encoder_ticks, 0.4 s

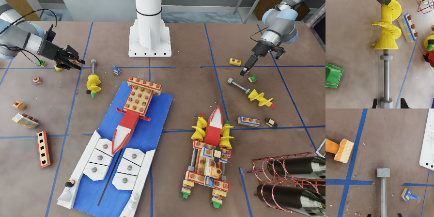R joints 26 -103 95 4 117 256, 239 -362 74, -2 68 -73, -21 71 67, 44. L joints -12 -66 -92 -192 -68 244, 304 509 66, 54 -47 -70, 41 -58 70, 43. Camera 795 8 705, -42 7 -91, 6 100 5
2343,881,3126,2098,3376,4966,44,1916,1295,1001,-140,1276,4826,43

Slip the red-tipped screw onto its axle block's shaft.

2343,881,3126,2098,3376,4966,44,1854,1207,1088,-156,1223,4841,30
